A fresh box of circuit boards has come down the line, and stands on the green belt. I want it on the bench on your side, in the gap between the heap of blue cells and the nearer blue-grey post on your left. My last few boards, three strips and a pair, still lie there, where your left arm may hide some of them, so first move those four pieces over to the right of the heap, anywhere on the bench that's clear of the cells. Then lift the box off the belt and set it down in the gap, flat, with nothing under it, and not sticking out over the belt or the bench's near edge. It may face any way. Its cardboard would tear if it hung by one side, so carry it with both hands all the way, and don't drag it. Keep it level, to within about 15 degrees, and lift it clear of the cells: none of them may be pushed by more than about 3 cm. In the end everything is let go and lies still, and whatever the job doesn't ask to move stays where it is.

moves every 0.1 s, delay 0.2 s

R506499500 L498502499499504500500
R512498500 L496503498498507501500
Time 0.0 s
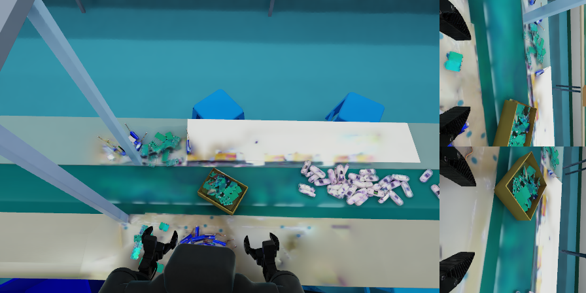C564 R550840299490561579599500512106e568748181 L438837304515558580598499482105e415751185

R527495499499498499500e525491502 L489507497495515503490
R537493499499497499500e532487503 L487509497493522503490e449493523
R551490500499495498500 L480510499492528505482e440490533
R559489499499495499500 L479514496491532507486
R567489499499496498500 L476514497492532509481
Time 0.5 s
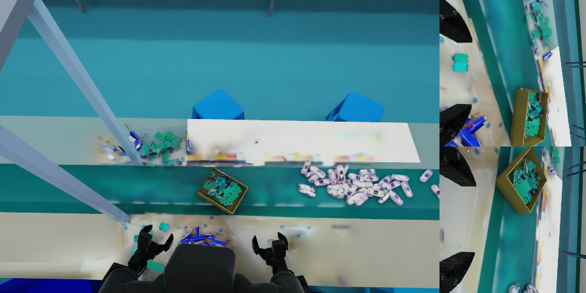C564 R562838299487562577599501516106e577745182 L435840302534565568590498456097e401748191

R566490498498496498500 L477514496493532509487
R557491498498497498500 L478514496494533510482
R549491499499498498500 L477515496495533511487
R533495499 L480513497496529510484
R523497499499499498500 L483511498497525509489
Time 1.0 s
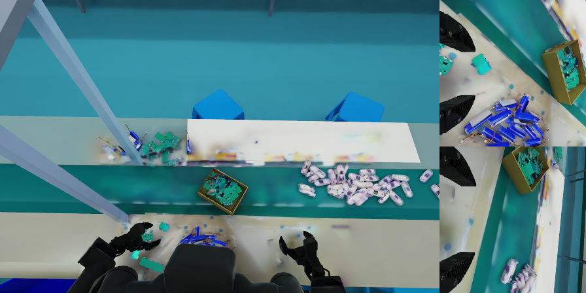C564 R590832299482564575597501523106e590737184 L425848298553580529549499413072e379744213

R510499499 L489507499499517506491
R504499500 L492505501500510504495
L496503499500505502500
hold
hold
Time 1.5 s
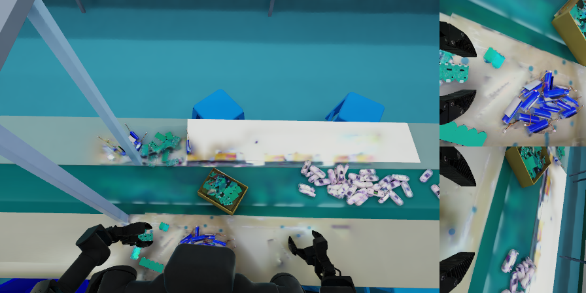C564 R598831299482565574597499524106e593736186 L419852296550586509518500402058e375743226

hold
L497509500500501500500
L496518500500502500500
L497524499
L497524500499501500500
L498517500
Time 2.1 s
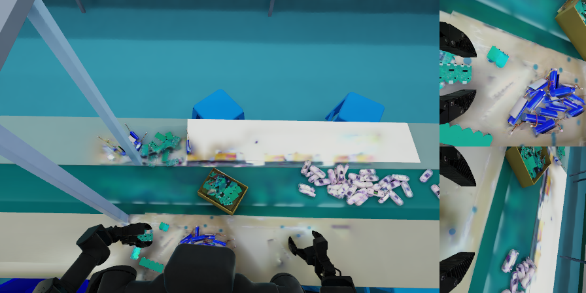C564 R598831298482565574597499524106e593735186 L417857296549587508515500401057e376745227

L500510502
L501504501500500500468
L501502500500500500468
L501501500500500500476
L501500500500500500488
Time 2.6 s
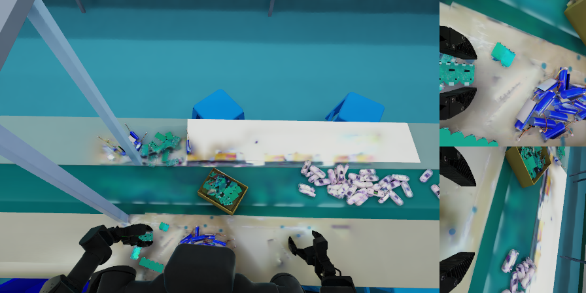C564 R598831298482565574597499524106e593735186 L416863296549587507514500401044e380750230

L501495500500500500488
L501489500500500500488
L500478500
L501471499
L501476499
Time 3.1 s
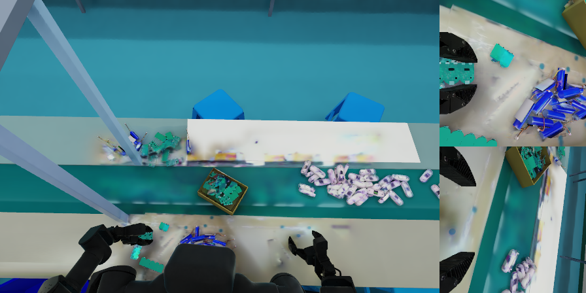C564 R598831298482565574597499524106e593735186 L416860297549587507514500401038e378748229

L501483498
L501492498
L501497499
hold
hold
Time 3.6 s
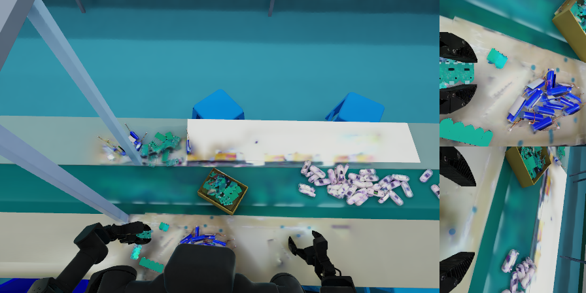C564 R598831298482565574597499524106e593735186 L416852297549587507514500401038e374742227

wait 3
L506496498
L513493496
L529487491
L541482487
L556481482501502499490
L563484480
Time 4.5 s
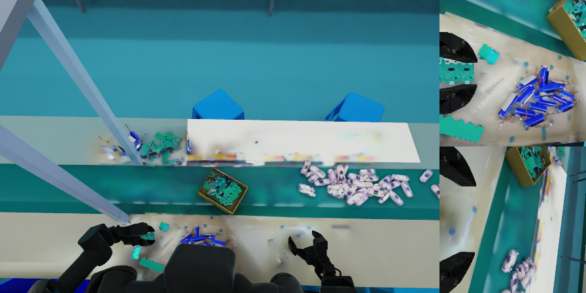C564 R598831298482565574597499524106e593735186 L424848294549587507515499401038e374741225

L571490477500502498490
L572495477
L572497479
L573497479500502499490
L574497479
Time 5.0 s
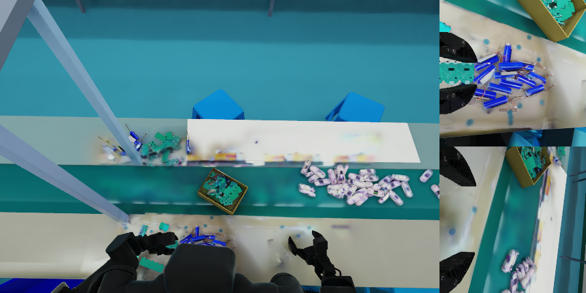C564 R598831298482565574597499524106e593735186 L456843283548587506513500401038e381748220

L574496479
L574497478500502498490
L573497478501502498490
L571499478500502499490
L571499477
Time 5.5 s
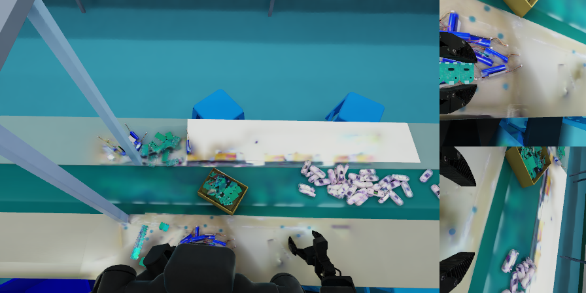C564 R598831298482565574597499524106e593735186 L491843273549587506511500401038e401763219

L570502479500502499490
L569505478
L564515480501502500490
L562522480
L549531483
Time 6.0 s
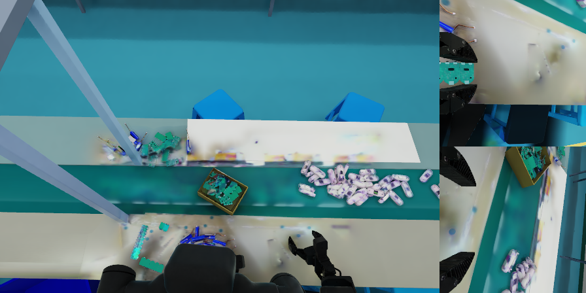C564 R598831298482565574597499524106e593735186 L526844262550586504509500400038e427772221

L541535486e533502525
L525532491e516504542
L514524502502502502490
L506515505502502501490
L500509508503502501490
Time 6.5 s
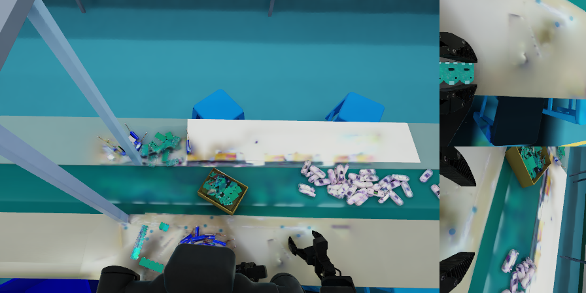C564 R598831298482565574597499524106e593735186 L548859253551586503509498400038e444773229

L501504502501501500516
L501502501500501500516
L502500503501500500513
L501500501500500500505
hold
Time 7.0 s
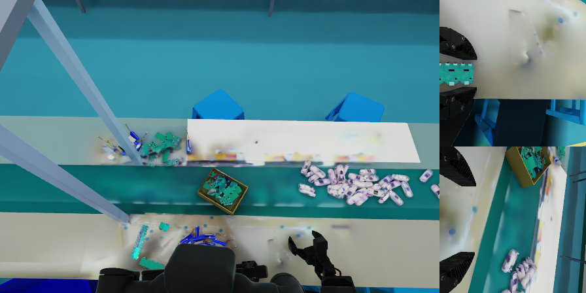C564 R598831298482565574597499524106e593735186 L548863254550587503507500400050e445773237

L501500502
L500500502
hold
hold
hold
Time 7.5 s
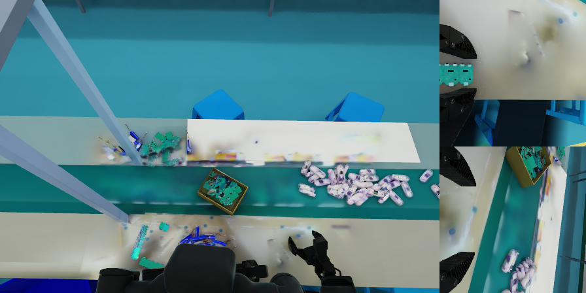C564 R598831298482565574597499524106e593735186 L549863255550587503507500400052e445773238

L499493500
L497486500
L488472501500501499500
L478463502500502500500
L462462505501504500500
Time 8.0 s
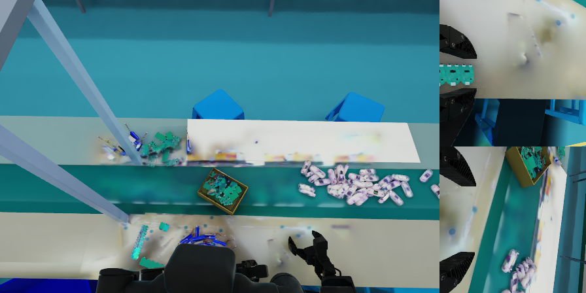C564 R598831298482565574597499524106e593735186 L547858255549587503507499400052e441773239

L452463505501505499500
L438478507501505499500
L436486507501506499500
L429496507500506500500
L430496507500506499500
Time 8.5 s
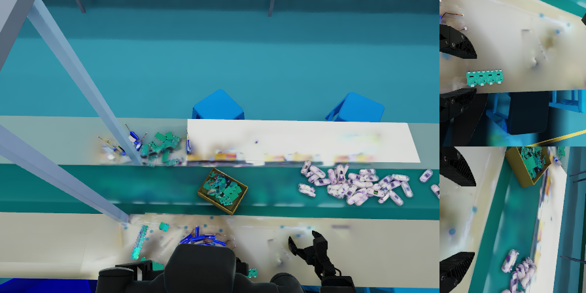C564 R598831298482565574597499524106e593735186 L523843256550587500499500400052e417770242

L426500508501505501500
L428499507501506501500
L428499506500506500500
L427500508500505500500
L426501508500505501500
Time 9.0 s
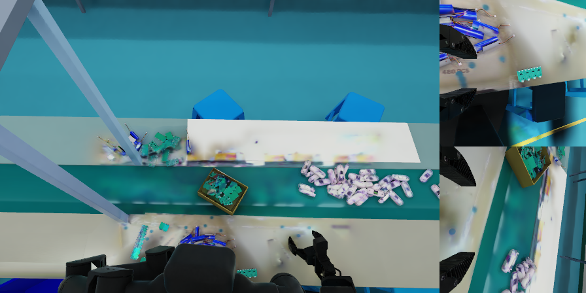C564 R598831298482565574597499524106e593735186 L486842259550586494488500401052e384752244

L425502508500506502500
L424503508500506501500
L424505509501505501500
L424513508501505502500
L427518507500505502500
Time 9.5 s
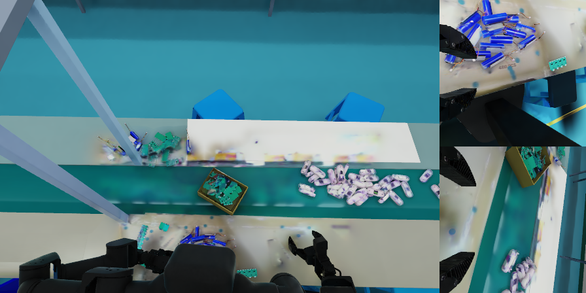C564 R598831298482565574597499524106e593735186 L450842262550586488477500403052e366727243

L434521507500505502500
L441521507500504502500
L460516505
L474511504500501501500
L490505502
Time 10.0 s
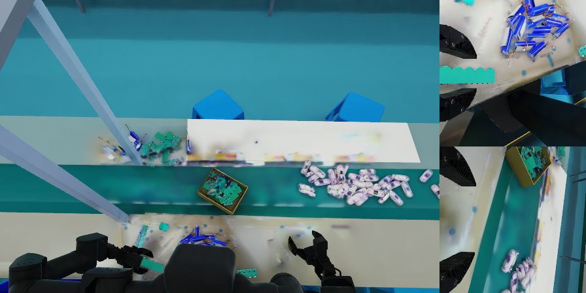C564 R598831298482565574597499524106e593735186 L418851264548586484469500405052e363721242

L496502502
hold
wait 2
L501509500
L501518500
L502523499
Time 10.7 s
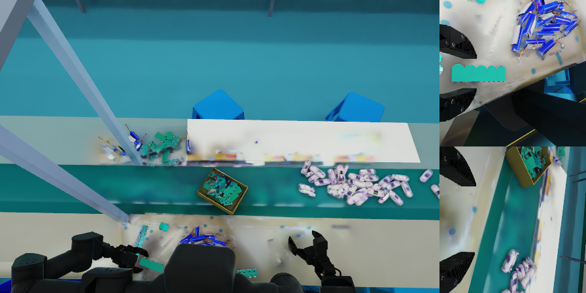C564 R598831298482565574597499524106e593735186 L414853265547587484468500405052e364724243

L501525498500501500500
L501518498
L499511499
L498505501500500500473
L500502500500500500473
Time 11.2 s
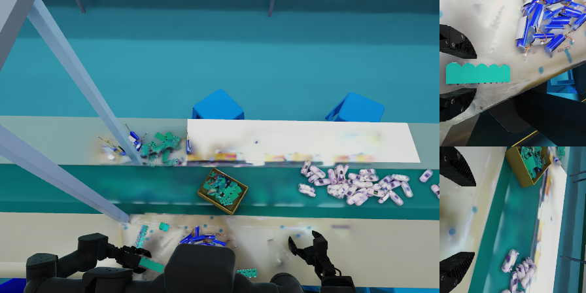C564 R598831298482565574597499524106e593735186 L415863265547586483467500406052e368732244

L500501500500500500479
L500501499500500500488
L500495499500500500488
L500489499500500500488
L500479499
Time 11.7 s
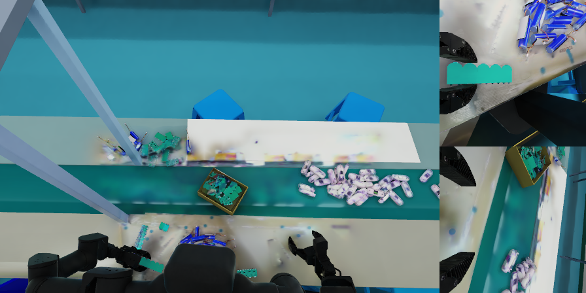C564 R598831298482565574597499524106e593735186 L415863265547586484467500406038e368732244

L500472499
L500475499
L501482498
L501492498
L500497498
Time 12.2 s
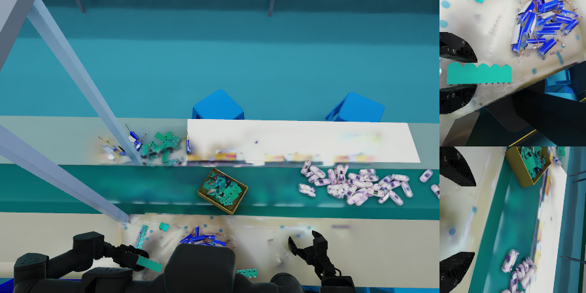C564 R598831298482565574597499524106e593735186 L414853265547587484467500406038e365724243

L500499498
hold
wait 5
L507496501
L514493501500499500490
L531485502500497500490
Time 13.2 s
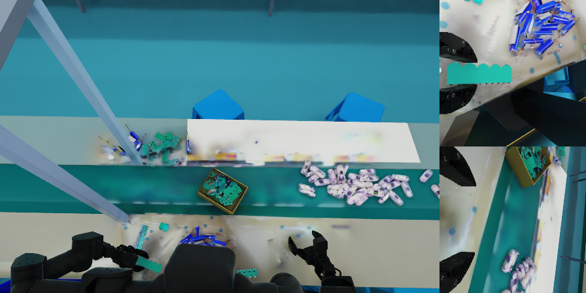C564 R598831298482565574597499524106e593735186 L415852265547587484467500406038e364722243

L543480502500496500490
L560479501500496498490
L567483501500495499490
L575489502500494498490
L578494503501494498490
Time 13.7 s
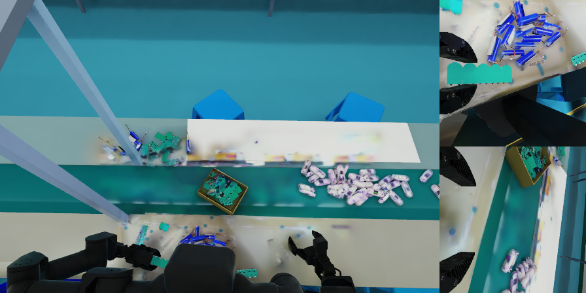C564 R598831298482565574597499524106e593735186 L434845266547587487474499403038e364722242

L577497503501494498490
L577496502500494498490
L576498502500494499490e540556499
L577497503501494499490e548556498
L576497502500494498490
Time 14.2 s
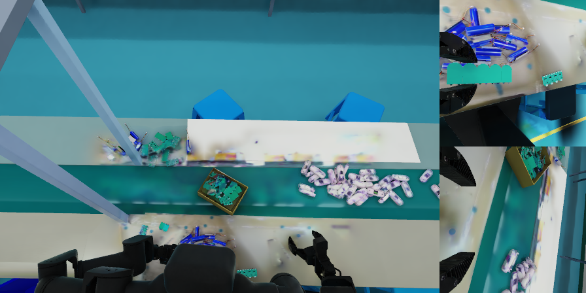C564 R598831298482565574597499524106e593735186 L471843268548587493486500401038e376742245

L575497502500494498490
L572502504500494499490
L573503505500494499490
L568513506501494500490
L564521504501494500490
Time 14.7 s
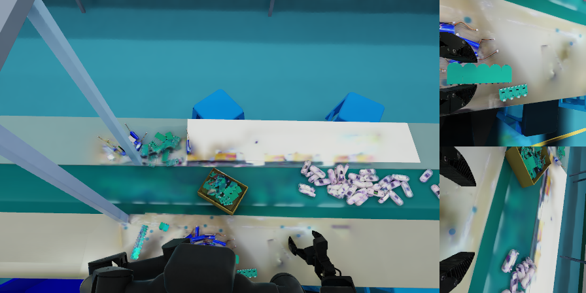C564 R598831298482565574597499524106e593735186 L509843269550587498498499400038e404766246

L551532501500495501490
L543537500500497501490
L526534502500498501490
L515527501499498501490
L505518501
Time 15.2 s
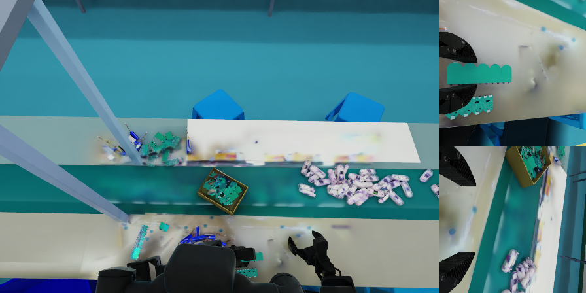C564 R598831298482565574597499524106e593735186 L537856271550586503506500400039e433773245

L503510500
L501505501501500500515
L501502500501500499515
L501500500500500499513
L499501500500500500505e499499505
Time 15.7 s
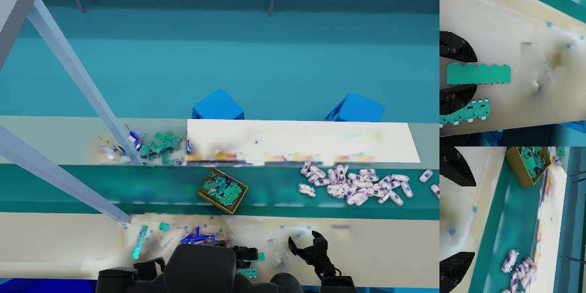C564 R598831298482565574597499524106e593735186 L540862271550587504507500400044e438773245

Le500499506
L499500503
hold
hold
hold
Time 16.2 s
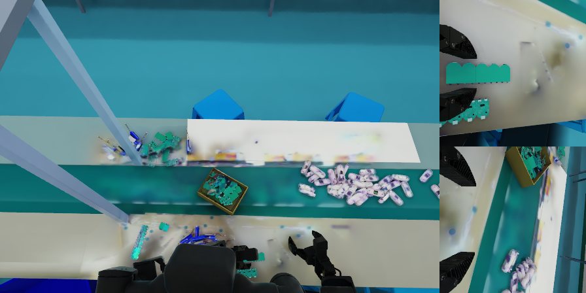C564 R598831298482565574597499524106e593735186 L540863271550586504507500400052e438773245

hold
hold
hold
L499494500
L498487500
L490475501500497500500
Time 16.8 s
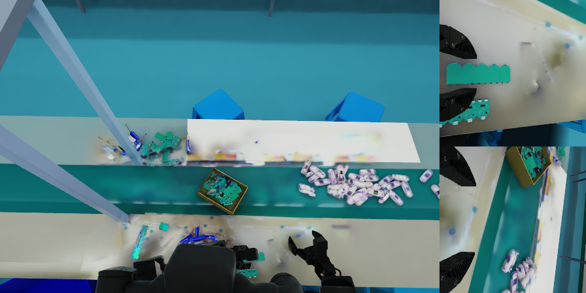C564 R598831298482565574597499524106e593735186 L539862271550587504507500400052e436773245

L481466501500494500500
L467464501500491499500
L457465501500488499500
L445476502500485500500
L441483501500484499500
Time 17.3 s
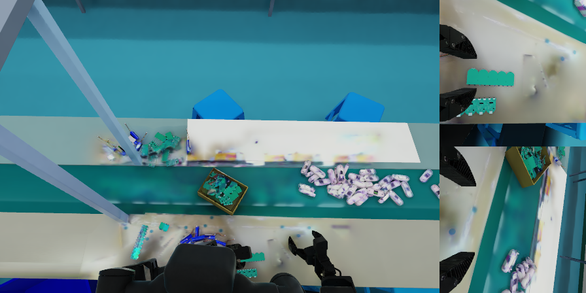C564 R598831298482565574597499524106e593735186 L528848272549587509517501402052e426772240

L433494500499483500500
L432498500499482500500
L431501501499482500500
L431501500499482500500
L429501501499482500500
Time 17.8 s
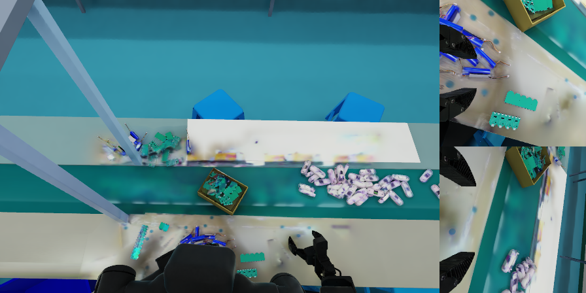C564 R598831298482565574597499524106e593735186 L496842274544586524546501411052e404765220

L429501501499482500500
L427502502499482501500
L427502501499482501500
L426502501500482501500
L425503500500482502500
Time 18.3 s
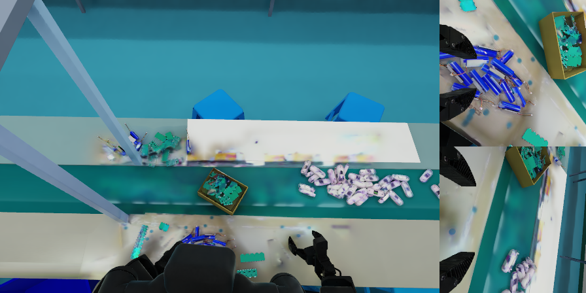C564 R598831298482565574597499524106e593735186 L461842276536586536571499430052e390748201

L425506499499482502500
L427508500499482501500
L428514500499482501500
L430519500499482501500e505497492
L439520499499485501500e504502497
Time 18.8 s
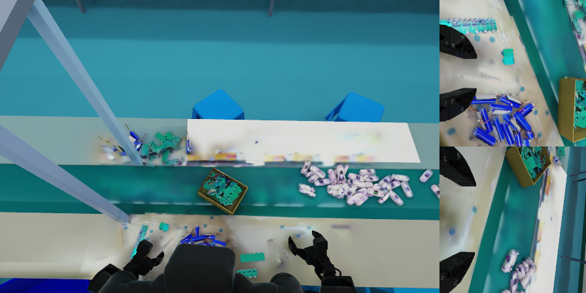C564 R598831298482565574597499524106e593735186 L426844278523586546590499456052e388736189

L447520499499488502500
L465514501500491501500
L477509501500494500500
L490504500
L495501500
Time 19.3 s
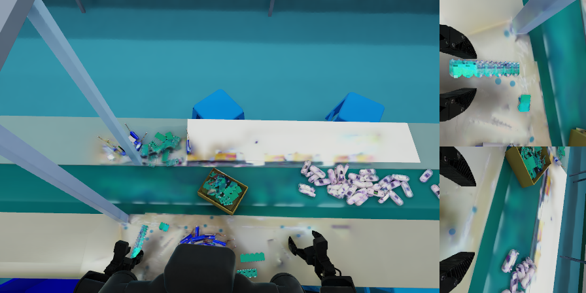C564 R598831298482565574597499524106e593735186 L401852278512587548597500476052e391737187

hold
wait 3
L500510499
L499519499500501500500
L500524499
L500525500
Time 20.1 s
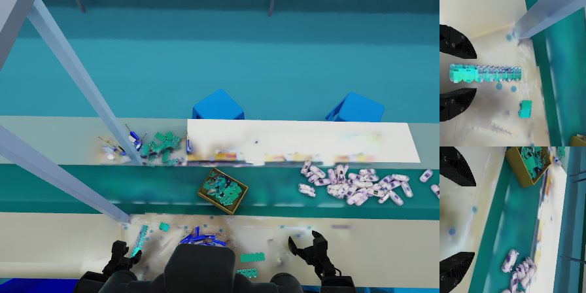C564 R598831298482565574597499524106e593735186 L399855279511587549597500478052e391738188

L501518500
L501511499
L500505500500501500473
L500503499500501500473
L500501500500501500480
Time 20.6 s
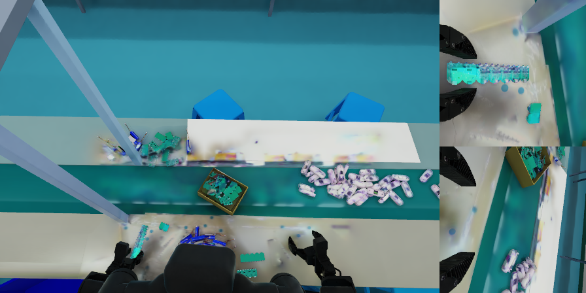C564 R598831298482565574597499524106e593735186 L399864278512587549597500477049e393744192

L500501500500501500487
L500495500500500500487
L500489499500500501487
L499479499
L499472499
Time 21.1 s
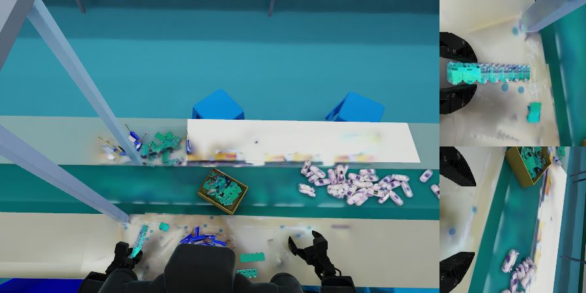C564 R598831298482565574597499524106e593735186 L399863279512587549597500477039e393743191

L499475500
L500482499
L500492498
L499497499
hold
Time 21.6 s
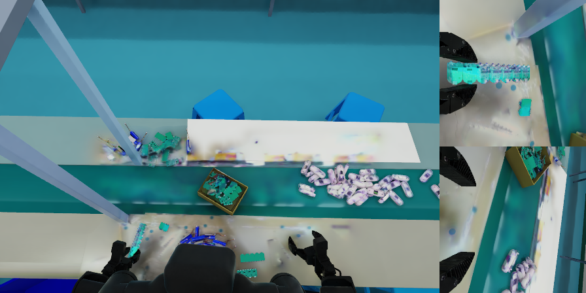C564 R598831298482565574597499524106e593735186 L399852279512586549597500476039e391737188

hold
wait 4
L507497501500502500490
L514493501500504500490
L531486502500508500490
L543482502500511500490
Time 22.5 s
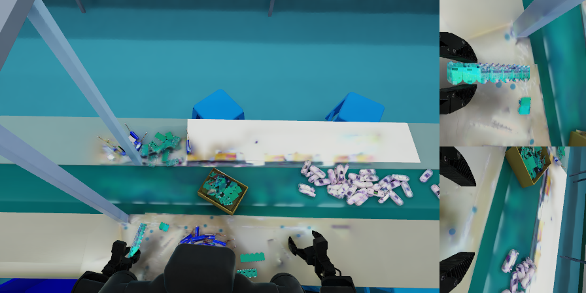C564 R598831298482565574597499524106e593735186 L401851279512587548597500475039e390736188

L559481504500515499490
L567484504500517499490
L574489507501518499490
L575494507501518499490
L576497507500518499490
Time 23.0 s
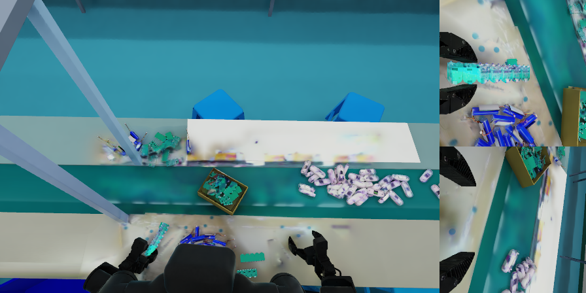C564 R598831298482565574597499524106e593735186 L426844280523587544588501453039e386736192

L576498509501519499490
L577497510501519498490
L577497508501519498490
L577497509501519499490
L576498508501519499490
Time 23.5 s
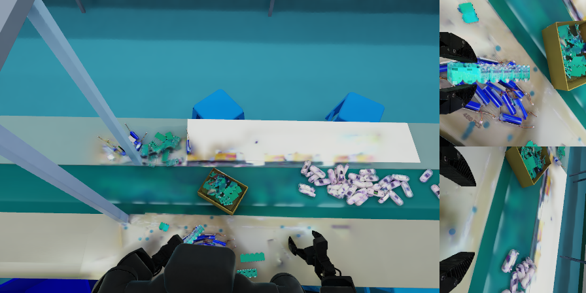C564 R598831298482565574597499524106e593735186 L463843282536587533568500427039e390752209

L576497509501519499490
L575499508501518500490
L574501509501518500490
L572504507501519500490
L567513508502518500490
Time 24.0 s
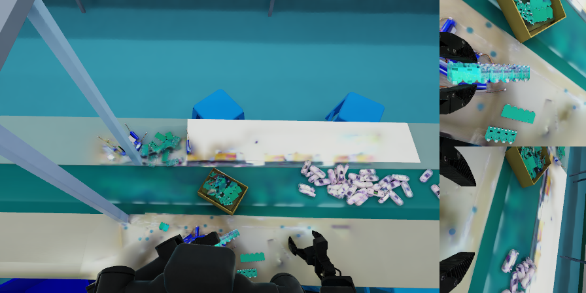C564 R598831298482565574597499524106e593735186 L501843285545587519541499409039e408768233

L564522508501517500490
L552531507501514501490
L542535508501511501490
L526532503500508501490
L515526504501505501490
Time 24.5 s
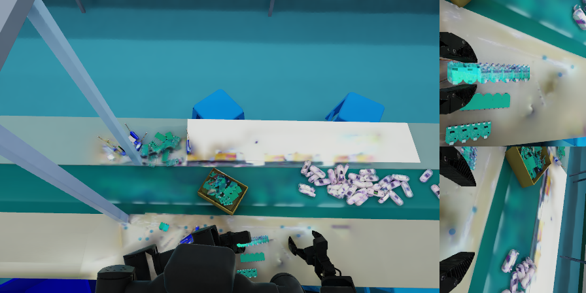C564 R598831298482565574597499524106e593735186 L534853287550586506513499401039e431771253

L506517503
L502509501
L501504501500500500515
L501502501500500500515e500498507
L501500501501500500513e500498507
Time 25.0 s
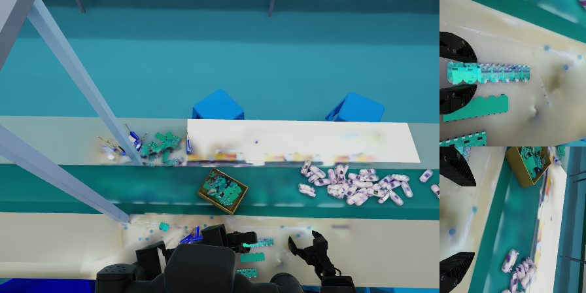C564 R598831298482565574597499524106e593735186 L539862288550587503507500400039e440770257

L499500503501501501505
hold
hold
hold
hold
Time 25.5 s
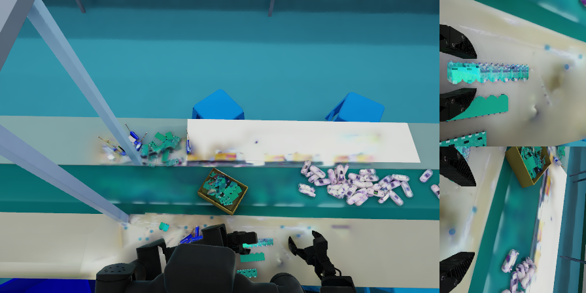C564 R598831298482565574597499524106e593735186 L540863288550587503507500400052e440770259

hold
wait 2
L499493500500499500500
L497486501500498500500
L490471503500492499500
L481462503500486499500
